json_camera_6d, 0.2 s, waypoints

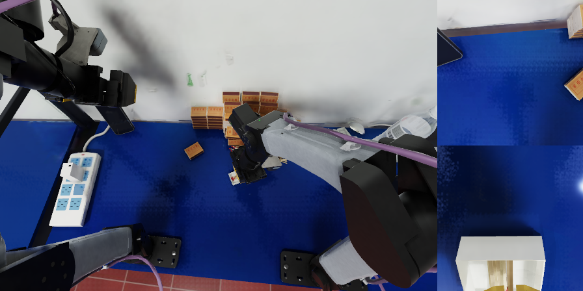R 65 87 626, -19 52 84, 35 83 -43, 1. L -229 -106 430, 11 -2 99, 99 9 -11, 93. Camera 628, -5 -45 -89
{"right": {"position": [0.065, 0.087, 0.626], "rotation": [0.916, -0.214, 0.340, 0.354, 0.830, -0.431], "gripper": 0.001}, "left": {"position": [-0.229, -0.106, 0.430], "rotation": [0.089, -0.996, -0.033, 0.990, 0.092, -0.110], "gripper": 0.093}}

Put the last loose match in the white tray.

{"right": {"position": [0.065, 0.088, 0.624], "rotation": [0.917, -0.208, 0.339, 0.349, 0.830, -0.435], "gripper": 0.013}, "left": {"position": [-0.229, -0.106, 0.430], "rotation": [0.089, -0.996, -0.033, 0.990, 0.092, -0.110], "gripper": 0.093}}
